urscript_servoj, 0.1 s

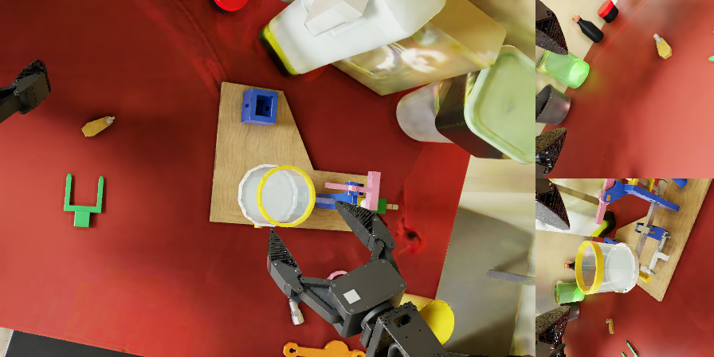R joints 56 -153 -41 -133 56 12 42, 426 29 194, 57 43 -70, -61 79 -1, 92. L joints 12 78 -3 -102 -67 -21 -18, 500 418 97, 68 -17 -71, -21 89 -41, 88. Camera 366 336 868, 12 -35 -93, 28 -89 37
servoj([0.9837, -2.6680, -0.7138, -2.3264, 0.9703, 0.2107, 0.7256]) # right
rq_move(1) # right
servoj([0.2177, 1.3540, -0.0514, -1.7875, -1.1656, -0.3750, -0.3216]) # left
rq_move(11) # left

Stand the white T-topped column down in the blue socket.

rq_move(0) # right
servoj([0.1209, 1.4082, -0.1468, -1.7551, -1.0200, -0.3744, -0.5491]) # left
rq_move(10) # left
